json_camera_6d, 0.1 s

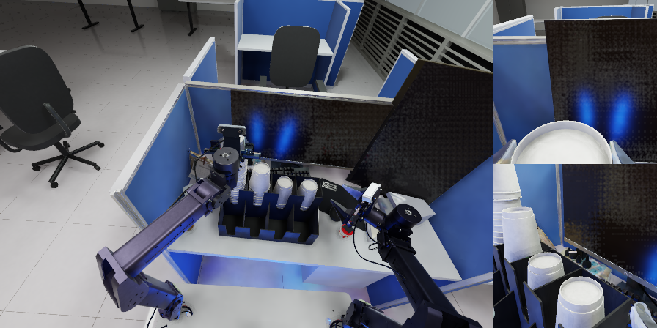R 327 109 702, -71 -53 47, 70 -50 51, 88. L -37 -83 665, 8 -72 69, 100 9 -2, 62. Camera 869, 3 -68 -74
{"right": {"position": [0.327, 0.109, 0.702], "rotation": [0.038, -0.688, -0.725, 0.705, -0.496, 0.507], "gripper": 0.088}, "left": {"position": [-0.037, -0.083, 0.665], "rotation": [0.046, -0.686, -0.726, 0.995, 0.093, -0.025], "gripper": 0.062}}

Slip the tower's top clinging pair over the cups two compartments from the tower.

{"right": {"position": [0.327, 0.108, 0.702], "rotation": [0.037, -0.688, -0.725, 0.706, -0.495, 0.506], "gripper": 0.088}, "left": {"position": [-0.036, -0.113, 0.628], "rotation": [0.049, -0.691, -0.721, 0.995, 0.095, -0.024], "gripper": 0.056}}
